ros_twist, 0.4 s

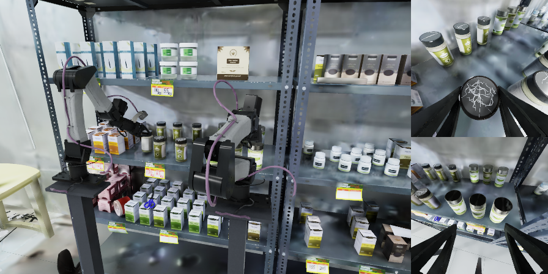R 206 -289 179, 86 20 -48, 22 -98 0, 80. L 391 213 102, 63 -58 -51, -66 -75 4, 56. Camera -730 -366 477, 93 22 -31, 23 -97 0

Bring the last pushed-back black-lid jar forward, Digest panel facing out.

right_twist: {linear: {x: 0.000, y: 0.000, z: 0.000}, angular: {x: 0.00, y: 0.00, z: 0.00}}
right_gripper: {position: 0.080}
left_twist: {linear: {x: -0.036, y: 0.008, z: -0.006}, angular: {x: -0.01, y: 0.01, z: 0.71}}
left_gripper: {position: 0.042}
